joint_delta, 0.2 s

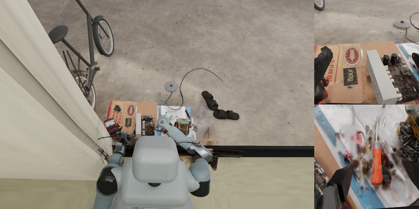R joints -29 71 -22 90 101 -11 87, 547 -101 125, 43 -16 -89, -50 -86 -9, 71. L joints 101 -74 -33 -129 -14 15 1, 424 211 271, 96 -14 -26, -14 -99 0, 101. Camera -119 9 1451, 54 -1 -84, 2 -100 3

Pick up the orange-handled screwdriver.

R508525488450483524498495
